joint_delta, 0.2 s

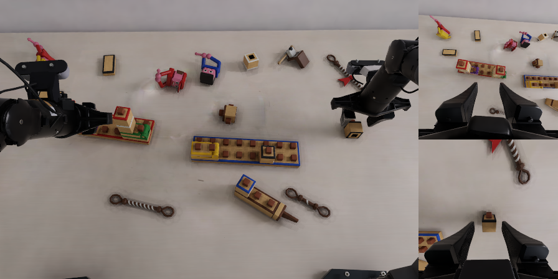R joints -16 117 -79 -1 57 -4, 387 -357 49, 2 -1 -100, -5 -100 1, 57. L joints -11 78 -48 -4 34 -4, 326 241 178, 54 -11 -84, -7 -99 8, 46. Camera -4 8 698, 47 -1 -88, -2 -100 0

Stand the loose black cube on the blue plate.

R496525521499460501501 L503495494495497505501
